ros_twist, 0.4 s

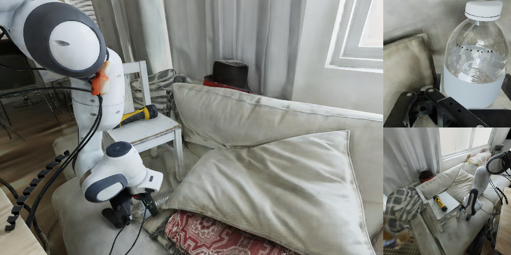R 470 60 39, 22 10 -97, 31 94 17, 79. Camera 160 -439 668, 68 56 -47, 60 -80 -8

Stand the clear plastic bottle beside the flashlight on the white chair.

twist: {linear: {x: 0.001, y: 0.001, z: 0.000}, angular: {x: 0.01, y: 0.00, z: -0.01}}
gripper: {position: 0.035}
